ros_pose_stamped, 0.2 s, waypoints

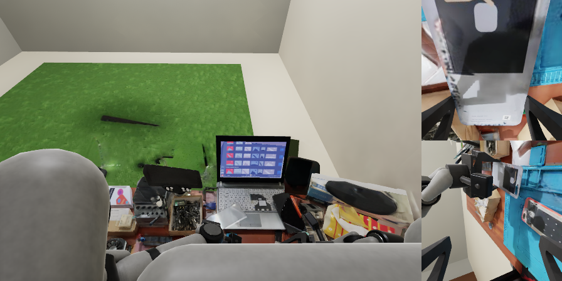R 259 -164 185, 14 89 -43, -1 -44 -90, 89. L 319 74 61, 1 11 -99, -98 19 1, 71. Base. Camera 64 60 863, 70 0 -72, 0 -100 0
right_pose: {position: {x: 0.2585, y: -0.1635, z: 0.1847}, orientation: {x: -0.846, y: 0.039, z: -0.056, w: 0.529}}
right_gripper: {position: 0.0889}
left_pose: {position: {x: 0.3187, y: 0.0736, z: 0.0615}, orientation: {x: -0.634, y: 0.771, z: 0.038, w: 0.037}}
left_gripper: {position: 0.0707}
base: {forward: 0.0000, left: 0.0000, turn_left: 0.000}

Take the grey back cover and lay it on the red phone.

right_pose: {position: {x: 0.2597, y: -0.1563, z: 0.1865}, orientation: {x: -0.832, y: 0.043, z: -0.056, w: 0.550}}
right_gripper: {position: 0.0898}
left_pose: {position: {x: 0.3136, y: 0.0731, z: 0.0800}, orientation: {x: -0.653, y: 0.756, z: 0.043, w: 0.008}}
left_gripper: {position: 0.0631}
base: {forward: 0.0000, left: -0.0001, turn_left: 0.000}
